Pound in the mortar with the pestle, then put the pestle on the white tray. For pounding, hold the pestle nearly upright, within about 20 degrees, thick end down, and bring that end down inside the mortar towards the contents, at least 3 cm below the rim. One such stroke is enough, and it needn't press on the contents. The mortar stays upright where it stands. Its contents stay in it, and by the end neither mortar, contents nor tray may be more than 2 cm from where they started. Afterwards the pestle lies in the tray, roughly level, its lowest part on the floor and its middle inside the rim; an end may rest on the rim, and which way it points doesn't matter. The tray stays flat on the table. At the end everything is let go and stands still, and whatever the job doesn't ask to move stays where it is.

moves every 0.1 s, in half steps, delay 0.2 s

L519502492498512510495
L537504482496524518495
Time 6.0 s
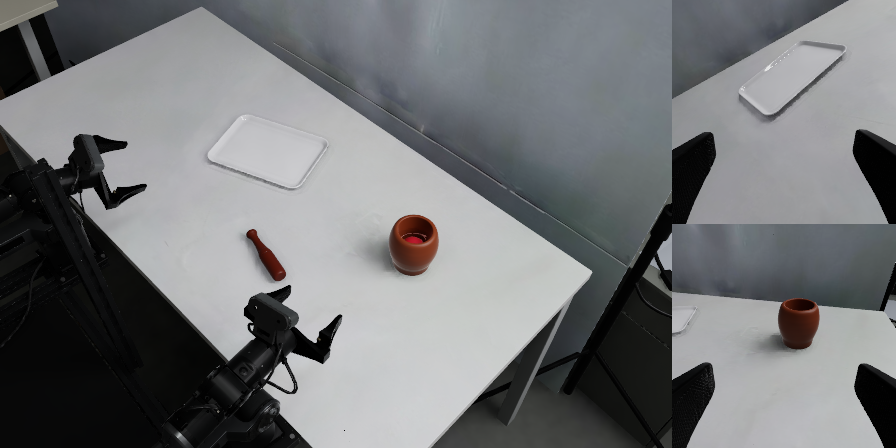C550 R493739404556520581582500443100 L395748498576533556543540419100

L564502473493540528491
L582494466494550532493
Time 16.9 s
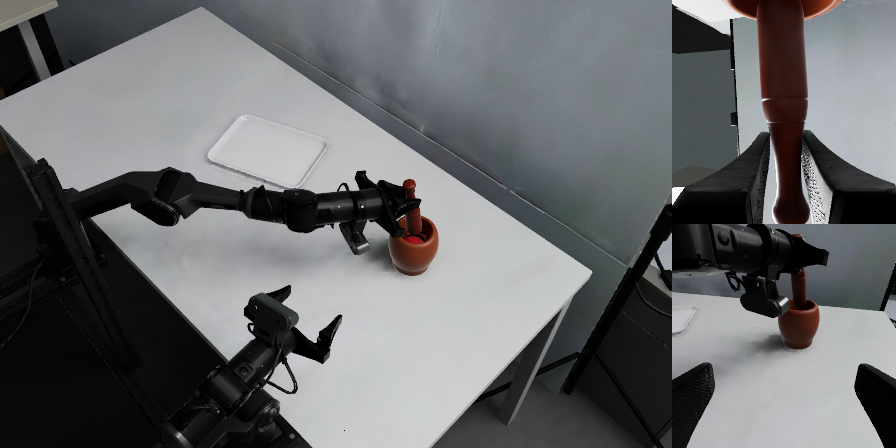C550 R493739404556520581582501443100 L540731459588525539460498592021

L498508499
L497508501
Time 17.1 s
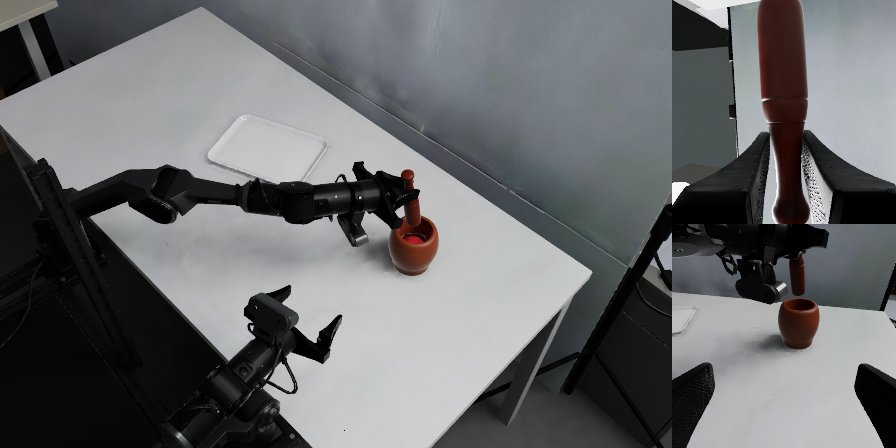C550 R493739404556520581582501443100 L540727459589524540460498591021

L498512499
L500512500
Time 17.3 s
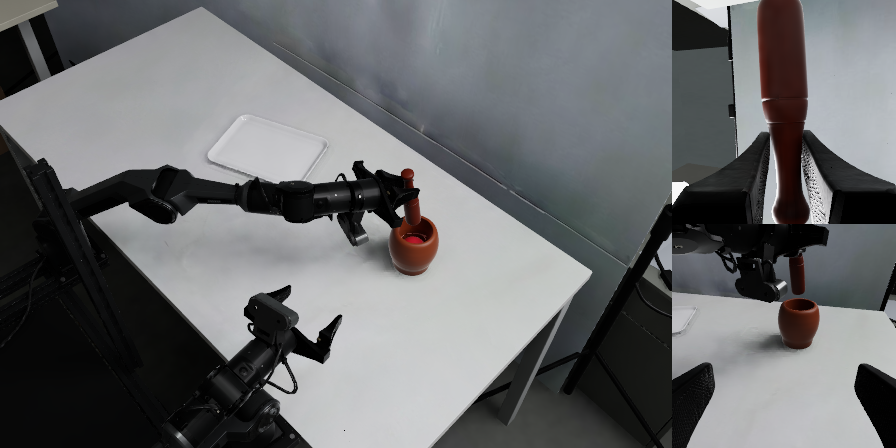C550 R493739404556520581582501443100 L539726459588525540459499591021

L500510500
L500506500
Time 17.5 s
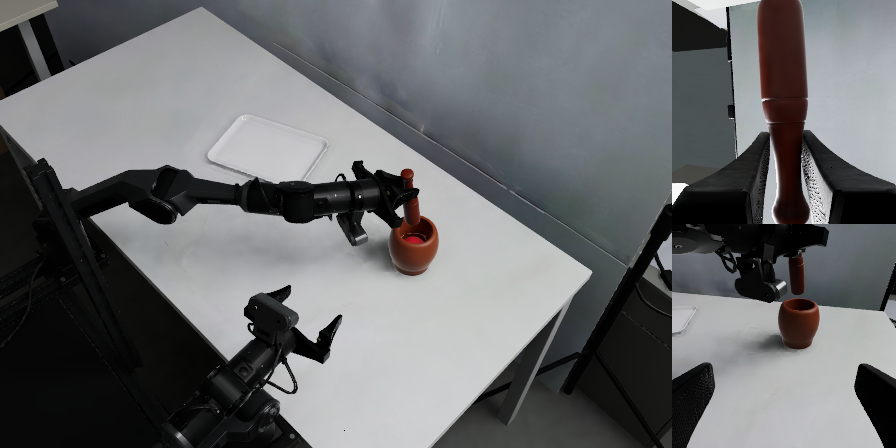C550 R493739404556520581582501443100 L539726459588525540459499591021

hold
hold
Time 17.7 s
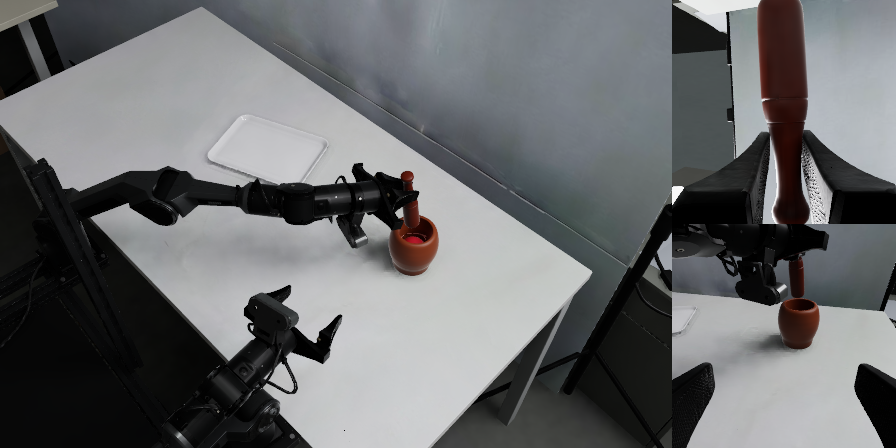C550 R493739404556520581582501443100 L539728459588526540458499591021

hold
L486496520488492503490
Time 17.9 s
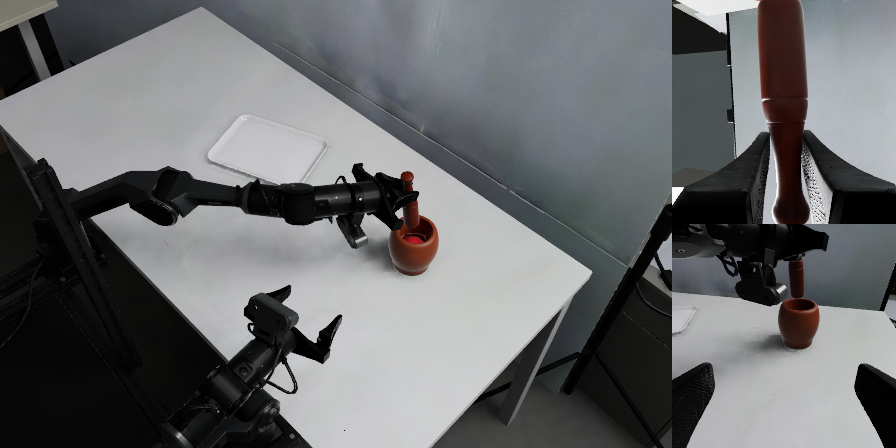C550 R493739404556520581582501443100 L539728459588526541458499591021

L473492538473484505490
L453494566455472510490
L438494588444464511490
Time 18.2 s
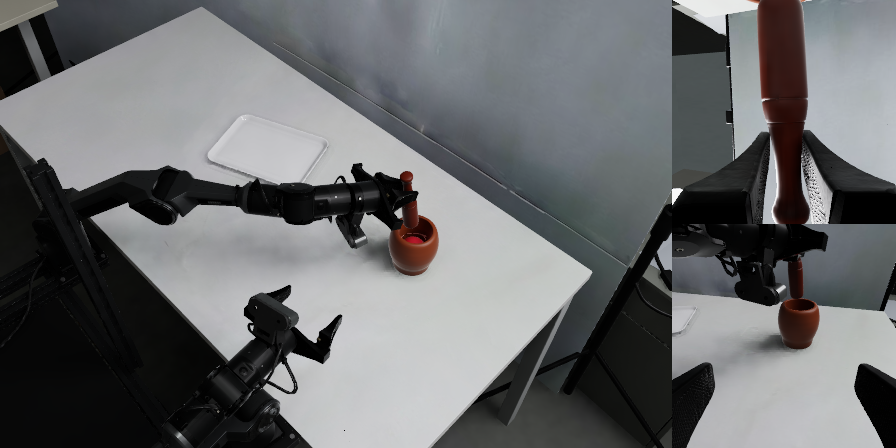C550 R493739404556520581582501443100 L538728460587528541457500590021

L430504602437460512490
L425514606437458512490
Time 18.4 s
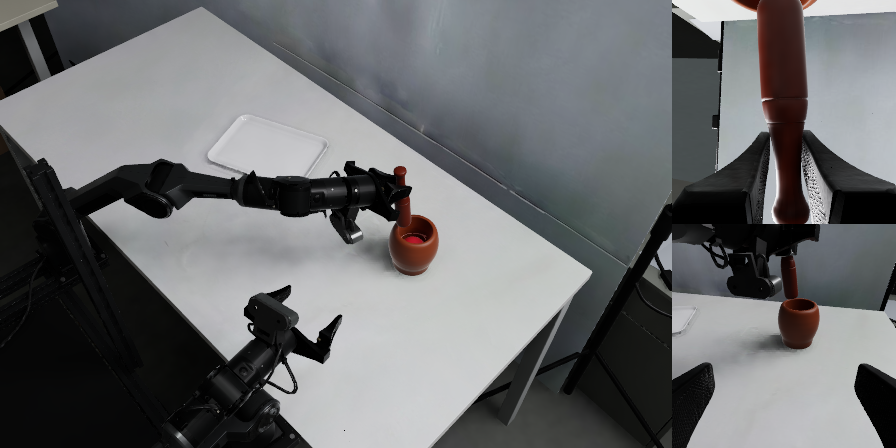C550 R493739404556520581582501443100 L536728462584534542453507588021

L423526601437458512490
L422534596437456512490
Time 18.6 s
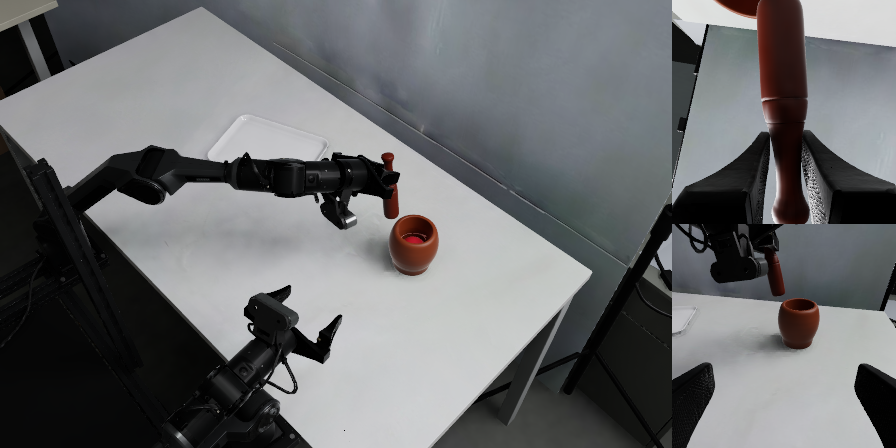C550 R493739404556520581582501443100 L529727472576547545440522577021

L421542593436456509490
L418544589436456509490
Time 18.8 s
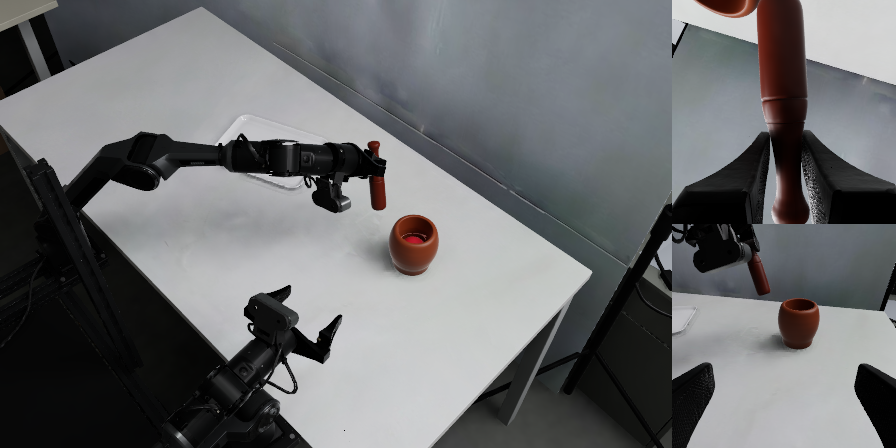C550 R493739404556520581582501443100 L522729480568557546431532565021

L416548589437454508490
L415550586438452509490
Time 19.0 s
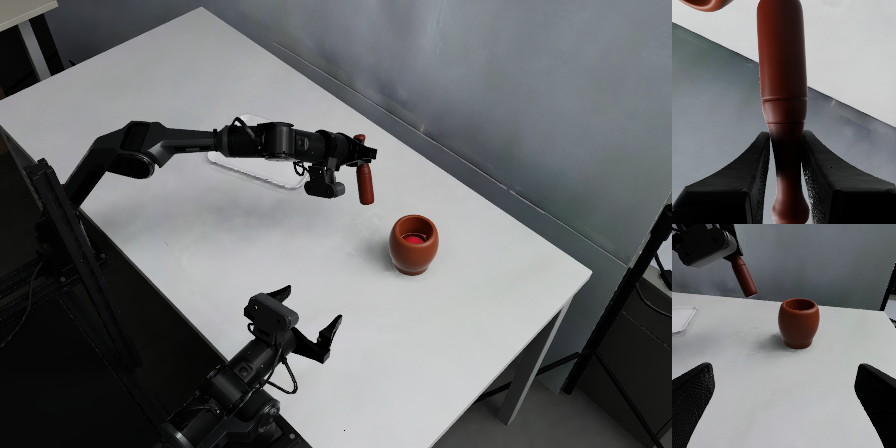C550 R493739404556520581582501443100 L516733488561567543422539549021

L413552585439450507490
L412552582440450505490
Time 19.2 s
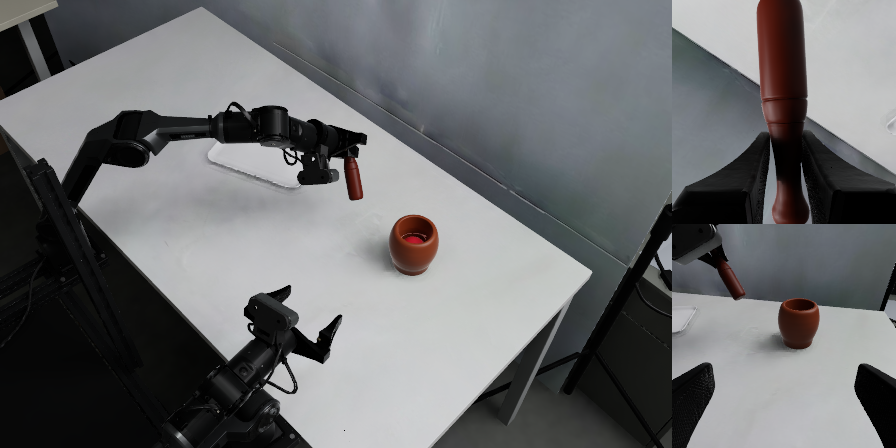C550 R493739404556520581582501443100 L509736495554575538416544532021

L411554580440448505490
L410554577443448504490
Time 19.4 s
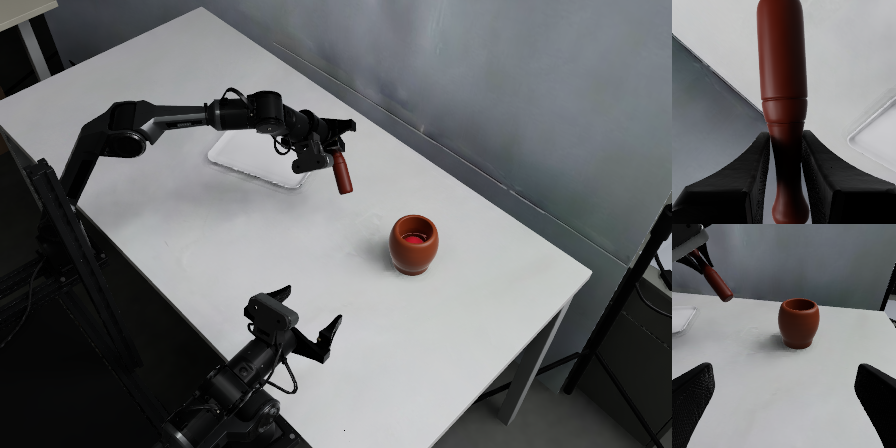C550 R493739404556520581582501443100 L502740502547582533412545513021

L409556574443446504490
L409558572444444502490
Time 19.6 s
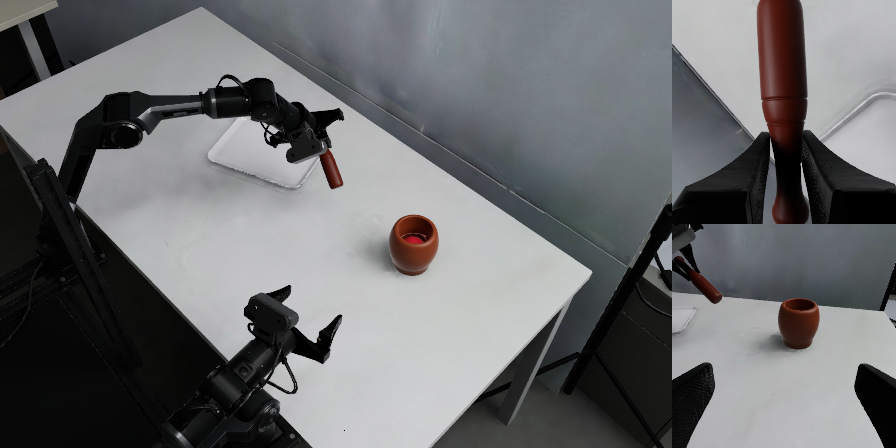C550 R493739404556520581582501443100 L497744507542586527411545498021

L409558570444444502490
L411558566445444500490
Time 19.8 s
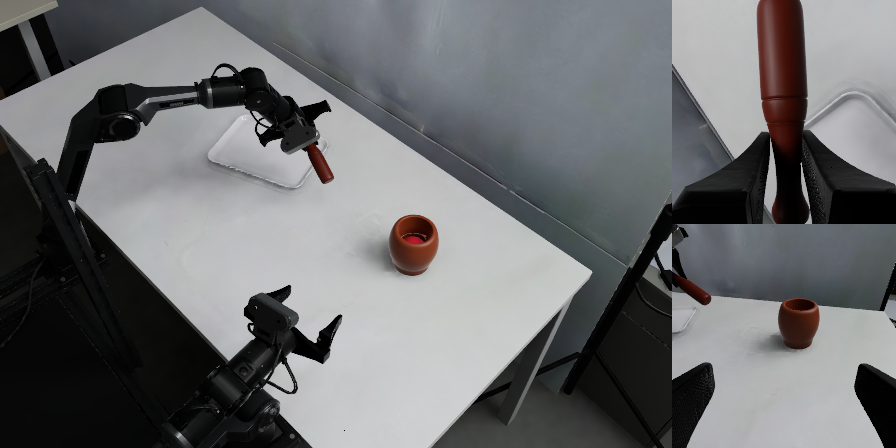C550 R493739404556520581582501443100 L487749515536591518412540474021

L410562564446442501490
L411564562447442499490
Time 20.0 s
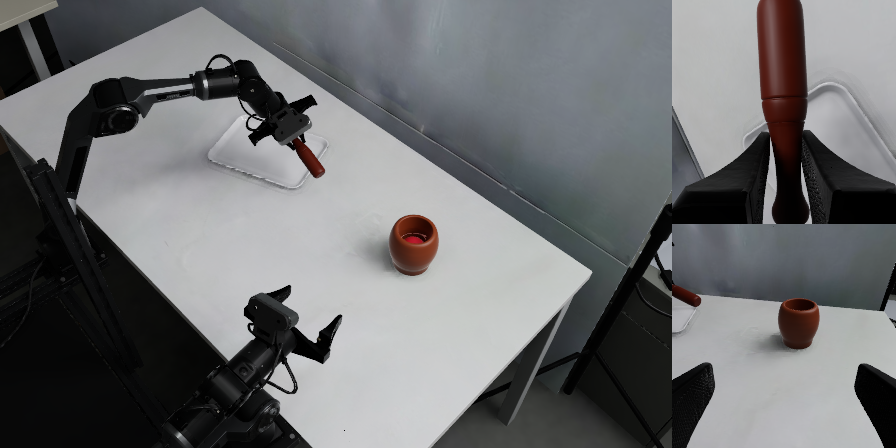C550 R493739404556520581582501443100 L480754521533594510418534455021

L412570560447442499490
L415576559445442499490
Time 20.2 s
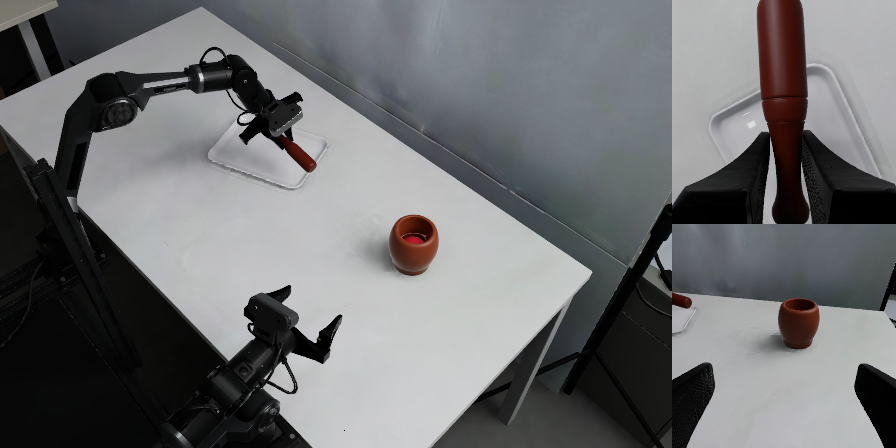C550 R493739404556520581582501443100 L472759527532595501426526438021

L423578550450446498490
L432578541454452498490
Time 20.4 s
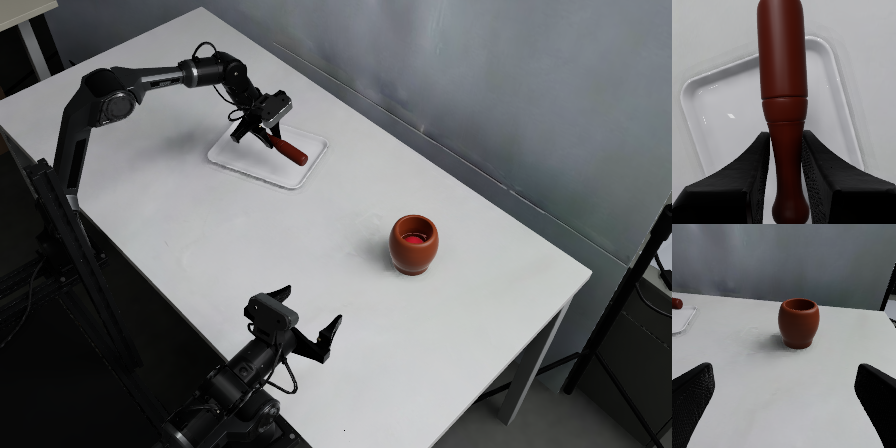C550 R493739404556520581582501443100 L465764533533594494437517424021

L457566522470468499490
L480556506482482500490
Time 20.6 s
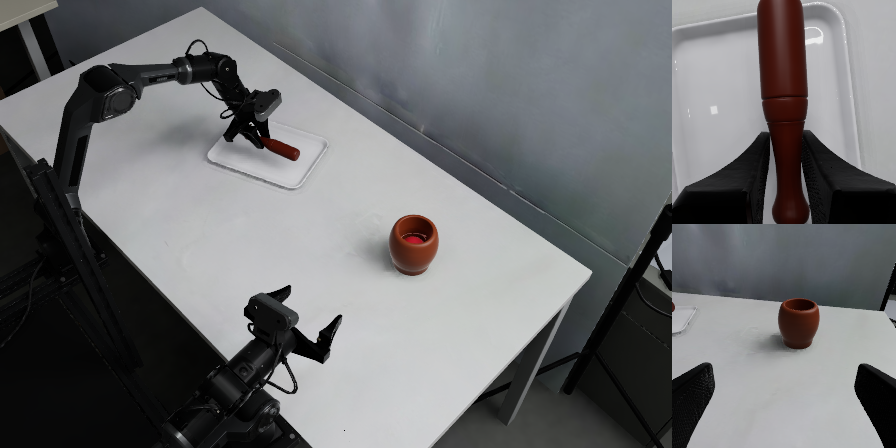C550 R493739404556520581582501443100 L459770538535593487449507414021

L495544497492492498490
L501536498496496498490
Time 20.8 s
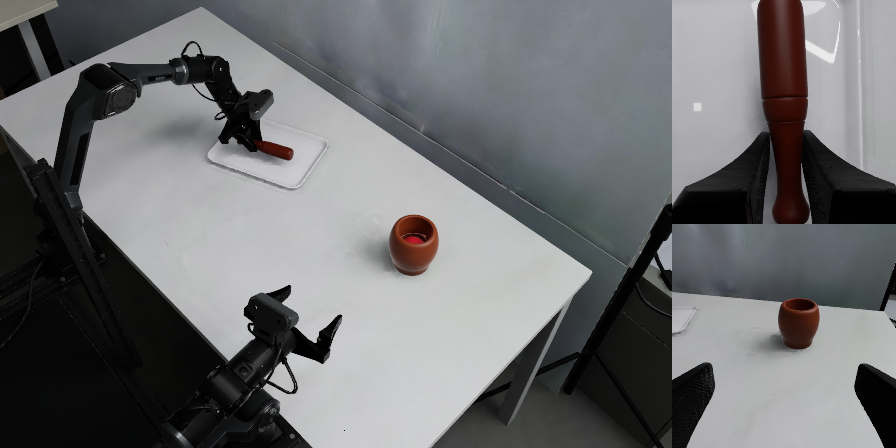C550 R493739404556520581582501443100 L455774540536592483456500410021

L500528500
L500522500
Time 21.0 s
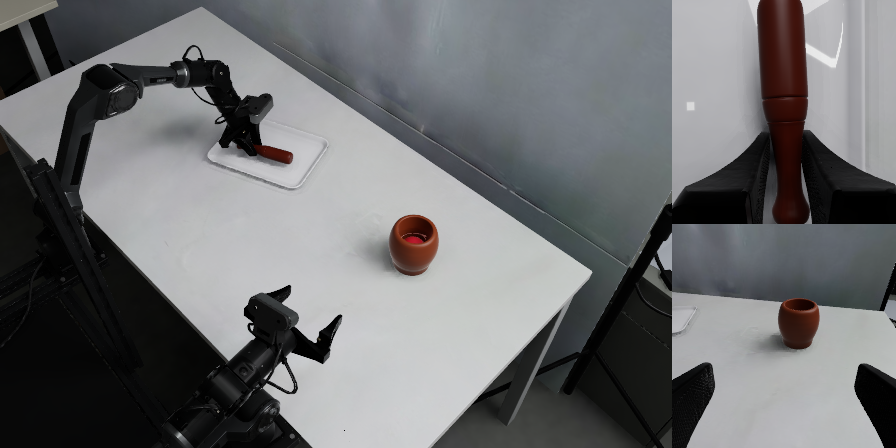C550 R493739404556520581582501443100 L455777540536591482458499409021

L498516499
L498514499
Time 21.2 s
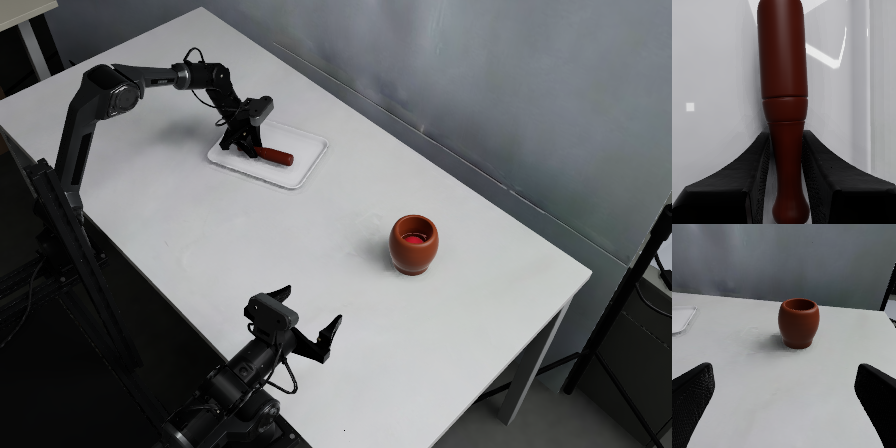C550 R493739404556520581582501443100 L455779540536591482457499410021

L498512499
L498512499
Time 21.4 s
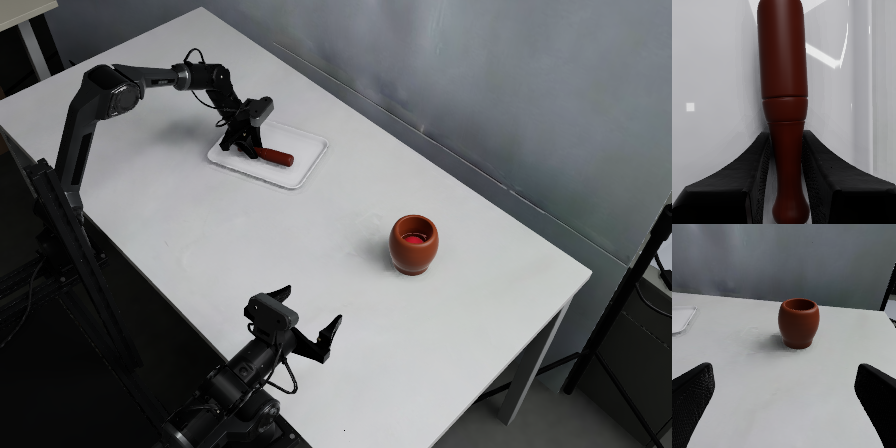C550 R493739404556520581582501443100 L455779540536591482457499410021

L498512499
L498510499
